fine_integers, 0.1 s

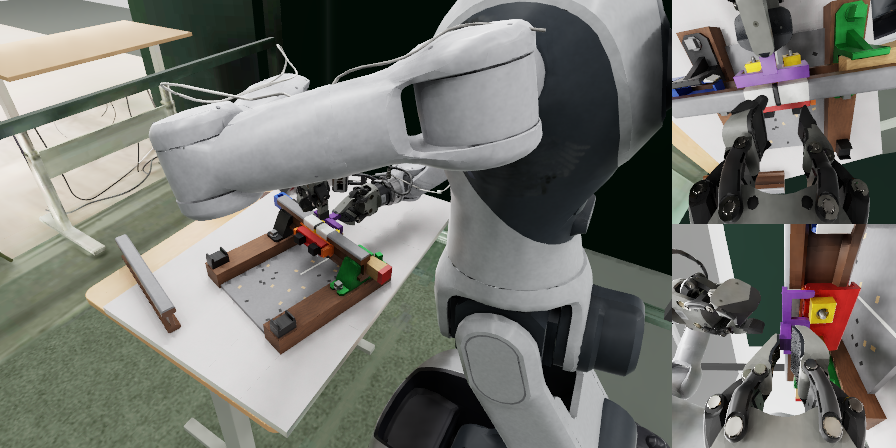R 325 -14 126, 29 96 0, 0 0 -100, 11. L 331 49 171, -8 -19 -98, -92 39 0, 29. Camera -114 660 698, 44 -67 -60, -83 -55 0
32495,-1383,12603,-15566,2261,-2331,1100,33128,4913,17091,16326,-24725,1702,2861

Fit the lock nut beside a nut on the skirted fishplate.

32458,-1318,12203,-15548,2248,-2301,0,33129,4922,17089,16338,-24720,1699,2891
